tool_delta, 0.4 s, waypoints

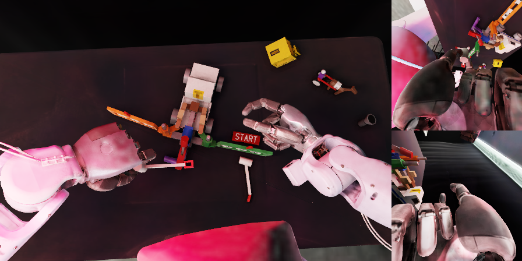R 114 733 182, -100 -2 8, -4 -70 -72, 26, tips -51 -71 199, -47 -105 198, -28 -75 101, -8 -76 93, 11 -84 84. L -113 680 69, 19 98 -2, 64 -11 76, 17, tips -45 82 193, -44 108 192, -28 79 97, -7 80 91, 12 87 82. Camera 946, 0 98 20, 100 0 0

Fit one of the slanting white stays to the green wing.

R558482443518527455502t500500500i500500500 L477570541507506519483i500500500m500500500r500500500
